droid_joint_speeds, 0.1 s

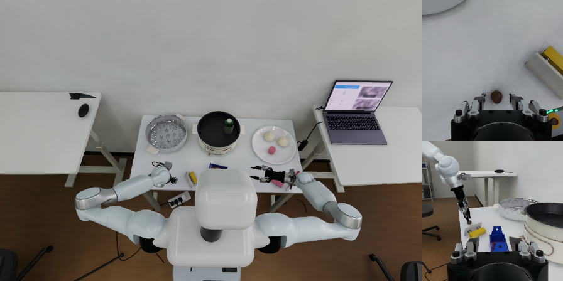R joints -20 13 -50 83 67 33 -58, 394 -248 199, 26 93 -26, 96 -27 0, 56. L joints 11 -27 57 -110 -105 37 -42, 398 246 38, 25 -7 -96, -27 -96 0, 42. Camera -128 10 1465, 50 -1 -86, 0 -100 1

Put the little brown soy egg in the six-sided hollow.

[0.00, 0.00, 0.00, 0.00, 0.00, 0.00, 0.00, 0.32, -0.32, -0.08, 0.44, 0.12, -0.02, -0.18, 0.10, 0.52]
